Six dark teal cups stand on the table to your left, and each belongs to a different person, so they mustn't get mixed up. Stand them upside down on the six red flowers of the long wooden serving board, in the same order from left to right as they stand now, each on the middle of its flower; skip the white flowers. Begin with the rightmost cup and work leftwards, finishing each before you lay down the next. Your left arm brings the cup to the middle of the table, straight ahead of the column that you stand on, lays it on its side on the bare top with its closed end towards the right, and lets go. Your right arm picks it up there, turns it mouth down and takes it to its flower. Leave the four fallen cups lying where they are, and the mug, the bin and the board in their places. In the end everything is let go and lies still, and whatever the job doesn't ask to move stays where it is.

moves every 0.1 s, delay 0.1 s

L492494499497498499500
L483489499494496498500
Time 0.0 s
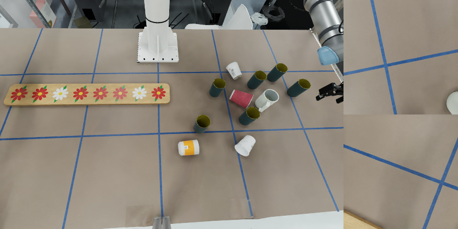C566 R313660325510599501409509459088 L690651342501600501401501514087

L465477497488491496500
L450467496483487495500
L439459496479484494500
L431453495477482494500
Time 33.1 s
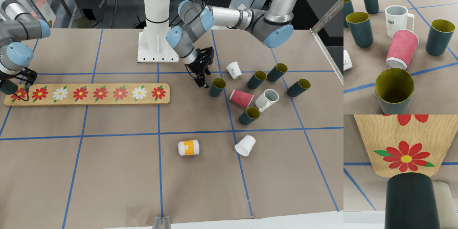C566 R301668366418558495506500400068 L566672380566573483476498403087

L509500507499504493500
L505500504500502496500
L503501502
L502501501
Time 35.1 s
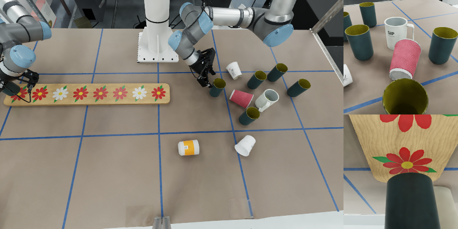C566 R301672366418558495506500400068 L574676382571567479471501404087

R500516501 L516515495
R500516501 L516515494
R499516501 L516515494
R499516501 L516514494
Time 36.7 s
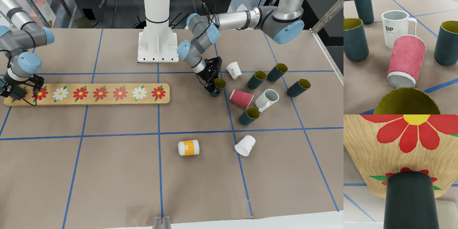C566 R301680366419558495506500400088 L584685379571567479471500404069

hold
hold
hold
hold
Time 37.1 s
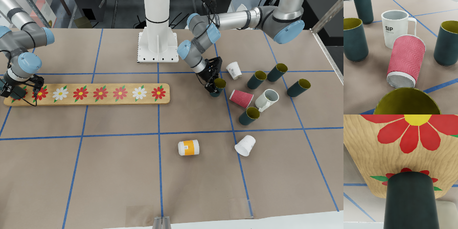C566 R301681366419558495506501400088 L584685379571567478471500404069

hold
R508494500 L499494499
R516488501 L499488499500499502490
R532477501499500499500 L494478497501498509490
R546468501499500498500 L489468494501497515490
R549467500500500496500 L484467492502495522490
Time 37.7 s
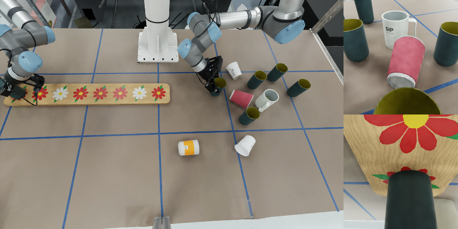C566 R304678366418558495506500400088 L584683379570569479471500404069

R547469500500500494500 L480468490503495527490
R541473499500500493500 L477473489503494530490
R535477498500500492500 L475476488504495531490
R531480497500500491500 L474479487504495532490
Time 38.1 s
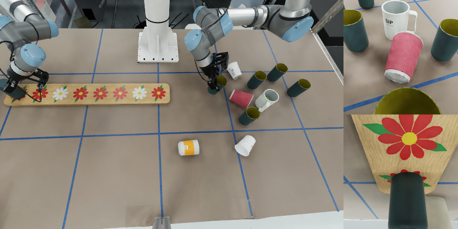C566 R316670366421562496506500400088 L579676377553583484477497403069

R529482496500500490500 L473480487504495532490
R528482495501500490500 L473480487503495533490
R527483495501500489500 L473480487503494533490
R527483495501500489500 L473480487503494533490
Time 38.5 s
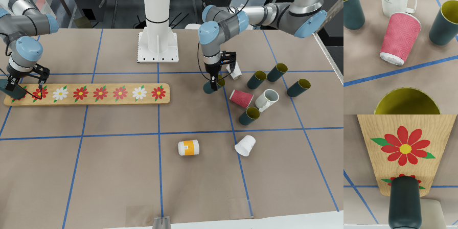C566 R322666366426567496506500400088 L574672374533594489482495402069

R527483495500500489500 L473480487504494532490
R527483495500500489500 L473479487504495532490
R528483495500500489500 L474479487504495532490
R528483495500500489500 L474480487504495532490
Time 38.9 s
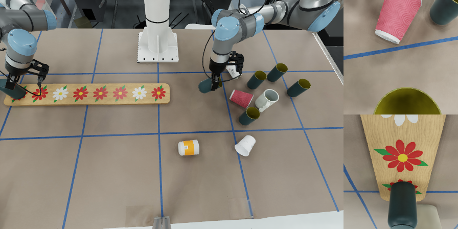C566 R328662365432573497505500400088 L567668371507599493488493401069

R528483495500500489500 L475480487504494532490
R527483495501499489500 L475480488504494532490
R526483495501499489500 L476480488503494532490
R524484496501499490500 L478482489503495529490
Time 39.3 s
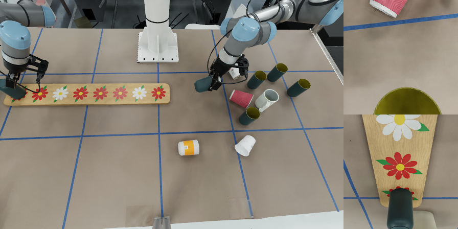C566 R335658363440580497505500400088 L560663368477597496496494400069

R522486496500500491500 L481483490503496526490
R518489497500500493500 L485486492502497521490
R514491498500500495500 L489489494502498516490
R510494499500500497500 L493492496501498511490
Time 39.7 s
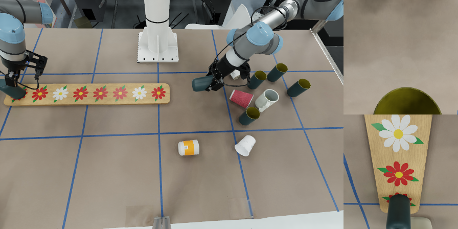C566 R339655363445583497506500400088 L556660366460591496500496400069

R506496499 L496494497501499506490
R504498500 L498496498500499503490
R502499500 L499497499
L499498499
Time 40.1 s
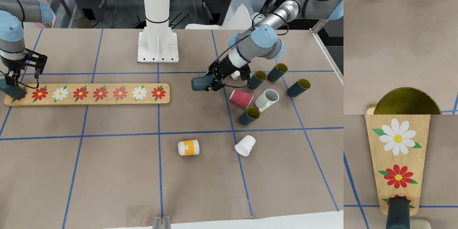C566 R341654362447584497506500400088 L555659365454589497501497400069

L499498499
L499498499
L499498499
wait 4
L496502497
L488510489500500502490
L475522479500500504490
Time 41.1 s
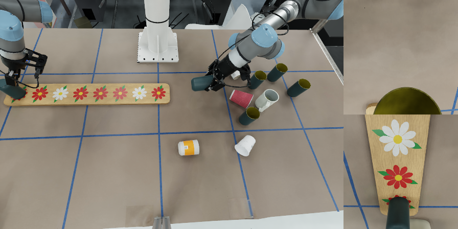C566 R341653362447585497506500400088 L554658365453588496501496400069

L459536467501499506490
L442548457501499508490
L427555450501498509490
L416558447501498510490
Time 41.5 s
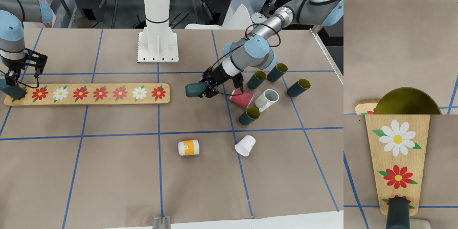C566 R341654362447585497506500400088 L545665357449586496502497400069

L408557449502498511490
L405553454502498512490
L407546461502498512490
L415537469502498511490
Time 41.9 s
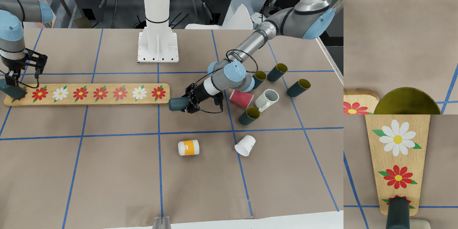C566 R341654362447585497506500400088 L525678344442581496504498400069

L428529477502499509490
L445520485502499507490
L464513491502500504490
L479509496
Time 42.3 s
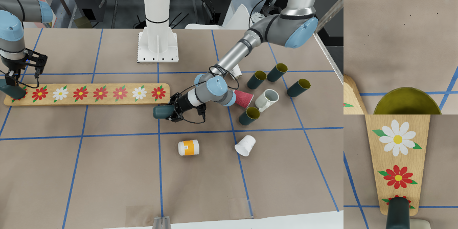C566 R341654362447585497506500400088 L507685337435576496505499400069

L489506499
L495504501
L498503502
L499503502
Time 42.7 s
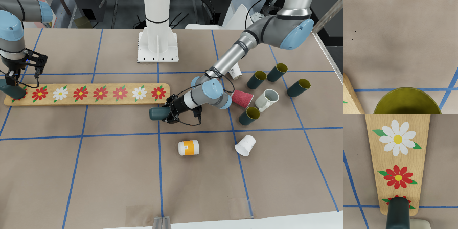C566 R341654362447585497506500400088 L503686336434575497505500400069

L499503502
L500503502
L500503502
L500503502
L500503502
L500503502
L500503502
L499502502
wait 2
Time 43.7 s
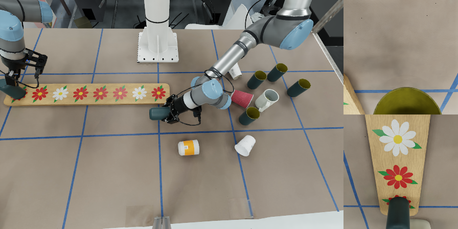C566 R341654362447585497506500400088 L503687337434575497505501400069

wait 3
L500504499
L499508499
L499513499
L498516500
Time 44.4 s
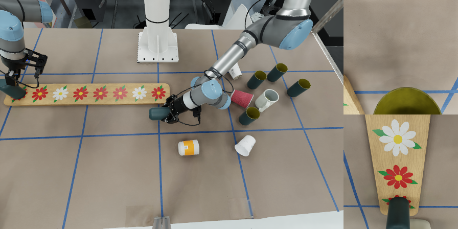C566 R341654362447585497506500400088 L503688337434575497505501400069

L498517500
L498518500
L498516500
L499514500
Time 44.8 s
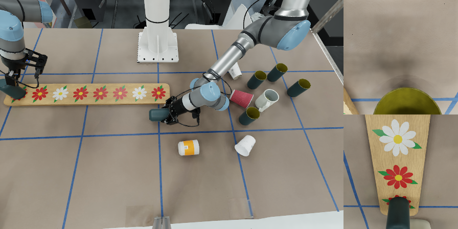C566 R341654362447585497506500400088 L502692337434575497505501400069

L499511500
L500508500
L500505500500500500519
L500503500500500500519
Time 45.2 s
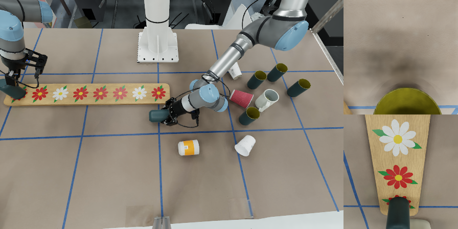C566 R341654362447585497506500400088 L502695337434575497505501400069

L500502500500500500519
L500501500500500500519
L500501500500500500519
hold
